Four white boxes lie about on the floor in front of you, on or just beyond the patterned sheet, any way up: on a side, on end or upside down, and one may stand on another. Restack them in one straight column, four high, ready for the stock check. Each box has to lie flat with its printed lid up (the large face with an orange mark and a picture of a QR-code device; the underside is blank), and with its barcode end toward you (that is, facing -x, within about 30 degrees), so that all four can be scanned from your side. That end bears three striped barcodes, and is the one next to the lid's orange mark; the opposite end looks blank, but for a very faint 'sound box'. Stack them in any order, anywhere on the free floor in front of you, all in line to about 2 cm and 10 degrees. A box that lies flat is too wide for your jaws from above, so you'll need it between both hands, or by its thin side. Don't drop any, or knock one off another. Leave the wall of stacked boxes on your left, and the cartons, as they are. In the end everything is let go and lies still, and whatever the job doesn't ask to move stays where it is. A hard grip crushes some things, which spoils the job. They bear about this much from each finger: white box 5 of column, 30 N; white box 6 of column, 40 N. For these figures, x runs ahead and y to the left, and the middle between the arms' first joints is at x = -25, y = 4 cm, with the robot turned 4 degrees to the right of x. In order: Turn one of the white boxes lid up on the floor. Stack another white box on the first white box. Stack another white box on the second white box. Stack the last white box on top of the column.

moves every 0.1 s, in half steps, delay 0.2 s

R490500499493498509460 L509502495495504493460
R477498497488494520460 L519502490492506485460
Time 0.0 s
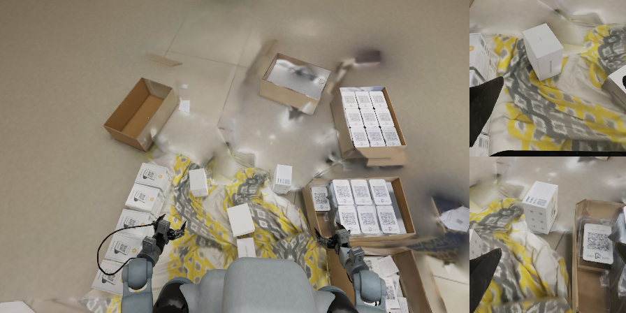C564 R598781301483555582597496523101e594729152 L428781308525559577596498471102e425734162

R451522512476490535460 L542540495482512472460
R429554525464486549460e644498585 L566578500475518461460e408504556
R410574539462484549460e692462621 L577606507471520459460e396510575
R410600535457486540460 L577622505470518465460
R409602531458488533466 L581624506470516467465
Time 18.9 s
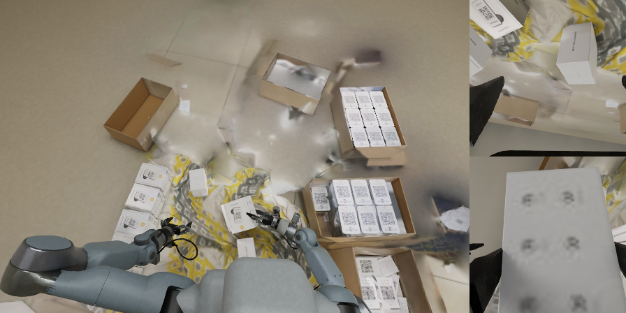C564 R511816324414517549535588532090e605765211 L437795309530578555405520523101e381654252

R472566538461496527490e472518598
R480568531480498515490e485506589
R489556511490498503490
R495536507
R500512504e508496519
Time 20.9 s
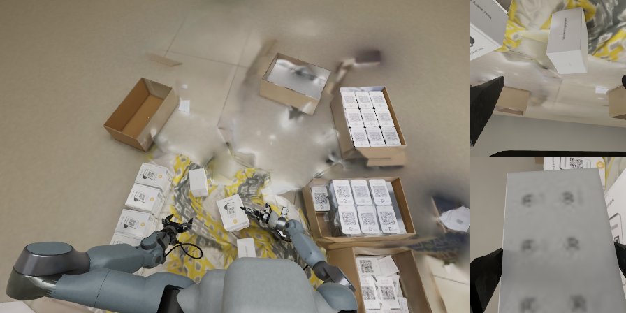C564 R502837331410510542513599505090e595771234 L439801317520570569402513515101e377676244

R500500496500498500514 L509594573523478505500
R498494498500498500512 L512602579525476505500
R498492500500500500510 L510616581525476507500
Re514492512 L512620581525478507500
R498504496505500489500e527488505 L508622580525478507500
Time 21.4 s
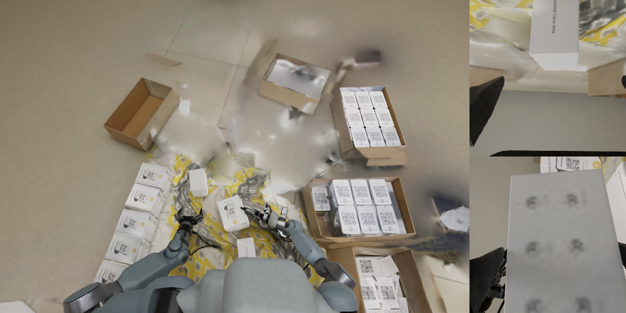C564 R502837331409511541514599505100e597769237 L444824335503553585400506499101e384733222

R491512491509496475500 L506622578525478507500
R487504494509498475500 L502608564517484508500
R489502493509498475500 L496594553511488507500
R502504498509498479500 L488558536507494505500e567540524
R512498502508498483500 L494538519e541522509
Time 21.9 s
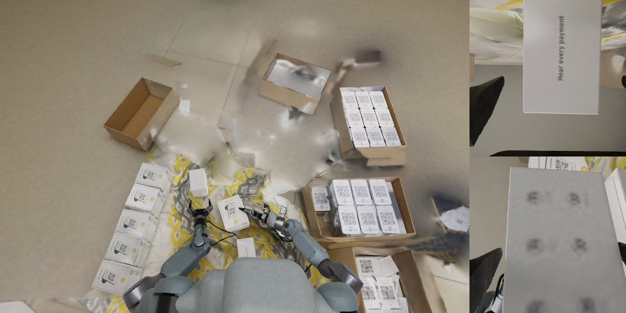C564 R501840330413525542532594510100e603767235 L447849354487534593401504484101e411764226

R529496508504500487500 L487518506
R542488513503500494500 L494504503
R553476506495504495500e547472492
R558464497489508495500e560462478
R546450482479518493500
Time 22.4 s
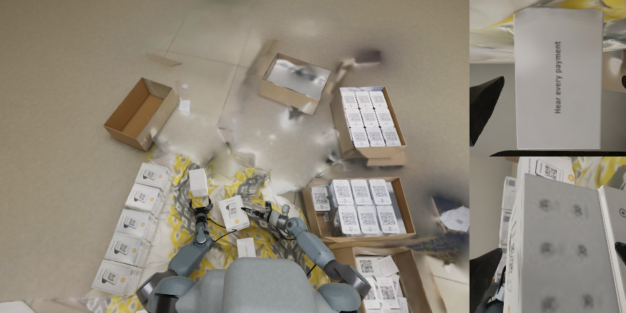C564 R510838333416533544541590511100e610763231 L446854356486534593401503484101e419769229

R537448475467528490500 Le509504489
R532434466463532491500 Le510504487
R536428467465536490500 L500502496
R558424461465544490500e546450434
R575420454463548491500e546442436
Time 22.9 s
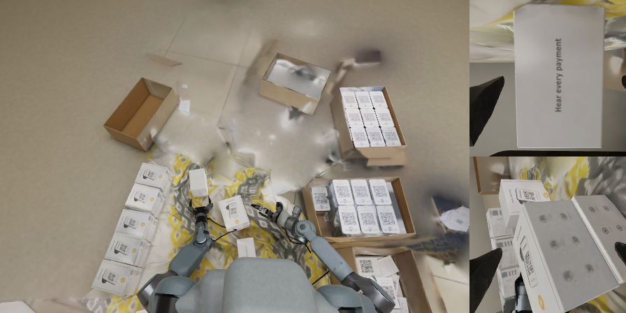C564 R524828328434555552548583473100e622753218 L446854356486533593401503484101e420769227

R593426454467548490500
R598426460473548493500
R610440462477544493500
R615446466481540492500
R615458472487528494500e535418453 Le509504491
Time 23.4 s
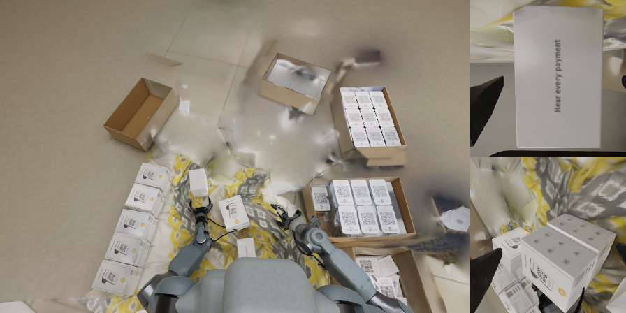C564 R550812317463575555531566431100e633738204 L446854356486534593401503484101e420769227

R608462475494516497500e528414450 Le511504491
R594474480498508498500
R577482484
R575486485
R581486486e476490440
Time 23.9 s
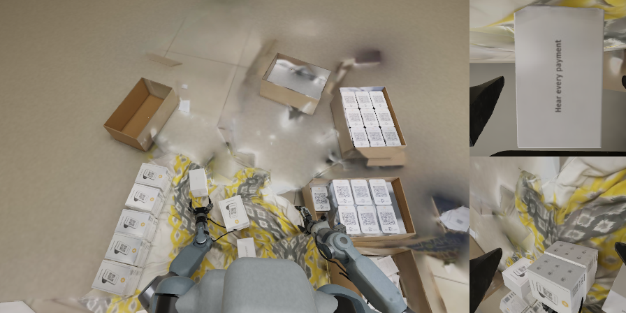C564 R574803312473579555521561424100e639720193 L446854356486534593401503484101e421770226

R583486490e468510437
R583488490
R562490494
R540496495
R516500496e489514489
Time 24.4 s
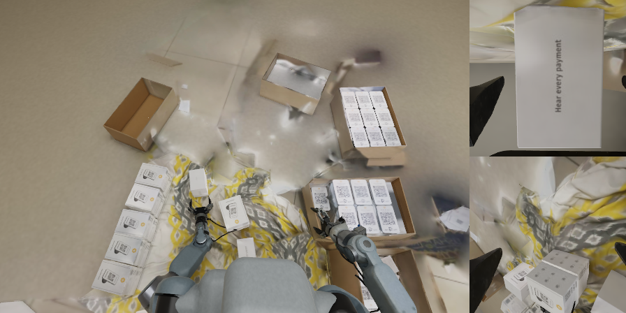C564 R591799309473579555522561424100e635717183 L446854356486534593401503484101e421770226

R508502497e489516493
hold
hold
hold
hold
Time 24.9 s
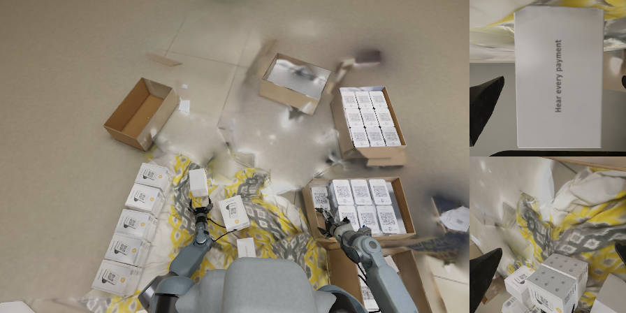C564 R593799309474579555522561423100e633719181 L446854356486534593401503484101e422770226

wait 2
L503500506500496500500
L503502512
L502500516
L496500517
L495500521
L495500525
L493500527
